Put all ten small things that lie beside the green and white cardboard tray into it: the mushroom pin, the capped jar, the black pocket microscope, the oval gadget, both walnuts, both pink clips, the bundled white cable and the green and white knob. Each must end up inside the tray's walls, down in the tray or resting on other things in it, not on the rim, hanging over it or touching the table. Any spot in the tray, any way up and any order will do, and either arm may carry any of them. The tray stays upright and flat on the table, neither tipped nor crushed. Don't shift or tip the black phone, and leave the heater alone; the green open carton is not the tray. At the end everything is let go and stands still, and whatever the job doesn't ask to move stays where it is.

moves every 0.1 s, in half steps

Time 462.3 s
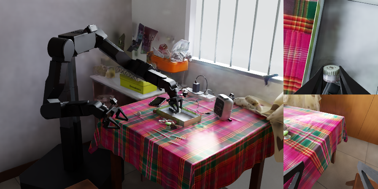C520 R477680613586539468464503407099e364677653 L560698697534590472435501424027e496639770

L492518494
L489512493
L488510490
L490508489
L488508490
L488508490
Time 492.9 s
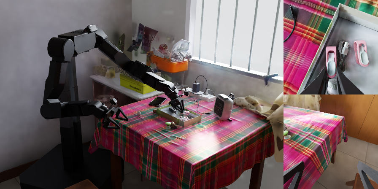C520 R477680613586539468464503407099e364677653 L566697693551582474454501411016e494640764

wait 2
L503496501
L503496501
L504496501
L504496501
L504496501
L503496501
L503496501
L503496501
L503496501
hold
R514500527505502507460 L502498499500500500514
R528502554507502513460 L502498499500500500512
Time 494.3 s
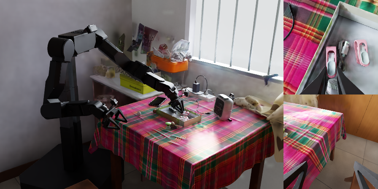C520 R477681613583544466461502408076e365678654 L566698693551582474454501411021e494640764

R532488554505498502466 L503500501500500500511
R536488564509498501486 L503480501
R529498562510502509500 L503458501501500502500
R544494582512500509500 L505438496500502500500
R536488566508498504500 L512442498
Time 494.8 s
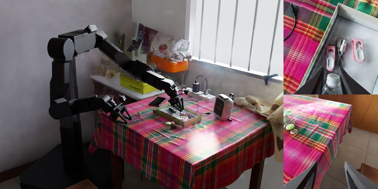C520 R484682628579553469460505408051e375681661 L565693693548584475454500411027e495639765

R531492557508500504500 L510434499499502498500
R530500559508502510500 L503428503503500503500
R544500582512500509500 L509410501503500501500
R538496565508498504500 L513424495
R531502557508500506500 L509428497501504497500
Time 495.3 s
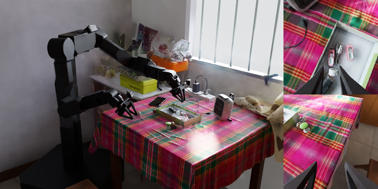C520 R490681640573561470458506409051e386683669 L565678693545586477455499411027e498633767

R528512560509504514500 L500434506504502505500
R542510583513500512500 L507414508503500503500
R539502569511498507500e543498512 L510426503
R531506557510500509500e538496499 L504430501501504497500
R531510557507498513500 L496436508504502505500
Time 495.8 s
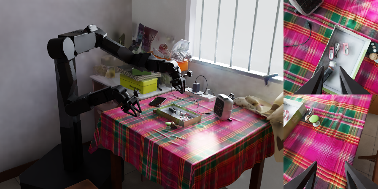C520 R497684653565570473454508411051e395683674 L564664695539590479455499411027e501626768

R537510567507500514500 L503420514505500502500
R530506561510500509500 L509428507
R534506566509498507500e544490505 L501432510502504499500
R531510563508502512500e549488495 L492440520506502504500
R541508572505498515500 L501424527505500502500
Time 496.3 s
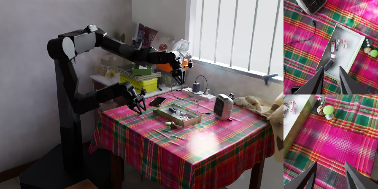C520 R504686666557579476451509413051e406681677 L563649698534592482455499411027e504618770

R530504549506500511500 L506434517
R530508566510498509500e547486513 L497448529502502499500e513448536
R517506543505500507500e531488487 L490480525e510464533
R526506550503496509500 L501468551511500494500
R516504528503500508500e530488489 L495476527e502488525
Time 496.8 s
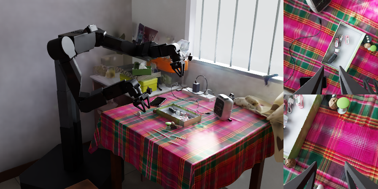C520 R509687676551584479449510414051e415678678 L562641705531594484456499410027e506610776

R511506517e522490477 L496482508501504496500e500492513
R519502540504496505500 L493478522502502499500
R515508524503500508500 L492478526
R512504521e524488485 L502480523e504472524
R517500541505500507500e538482495 L492488537503502501500e503466539
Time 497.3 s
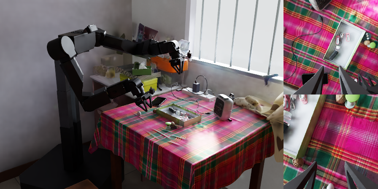C520 R511688683547587483448511415051e421676676 L560638709529594483455497411027e507608781

R517500530500496506500e534482488 L492492532508504497500e501476532
R523504534501500508500 L494494553506500500500
R514506533502498506500e529484498 L492498532e497492529
R518506545505500509500 L487496541504502501500
R513500531504498505500e530482496 L490496527e499486526
